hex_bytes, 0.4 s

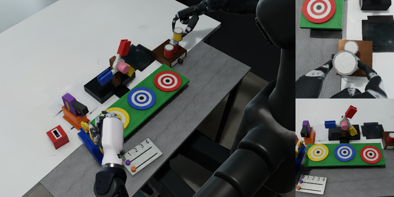R 131 888 1065, -31 87 -40, -76 3 65, 40, tips 12 92 170, 12 149 186, -2 93 119, -22 96 123, -41 100 123. L -151 813 557, -57 48 67, 52 -41 75, 52, tips 31 96 166, 32 169 174, 30 105 106, 50 108 102, 68 113 99. Camera 1036, 0 78 62, 100 0 0

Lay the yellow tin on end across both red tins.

7FF86E87F8127F5806BE080080080080080080080080080080080080080080080080080080080080080069B800800800800800800800800800800800800800800800
